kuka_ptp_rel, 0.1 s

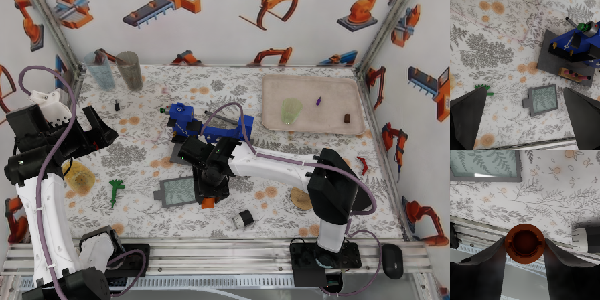R joints 62 106 81 -53 0 54, 149 37 98, 10 19 -98, 15 -97 -18, 42. L joints 22 53 61 -50 27 -6, 253 320 262, 79 -18 -58, 9 -91 41, 93. Camera -172 7 954, 49 -2 -87, -1 -100 2

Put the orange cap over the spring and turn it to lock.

R: PTP_REL {A1 -0.74, A2 -1.37, A3 -0.25, A4 1.42, A5 -0.19, A6 0.03}
R: GRIP(0.0)
L: PTP_REL {A1 -0.34, A2 -0.60, A3 -0.92, A4 2.09, A5 1.13, A6 -3.10}
L: GRIP(93.6)
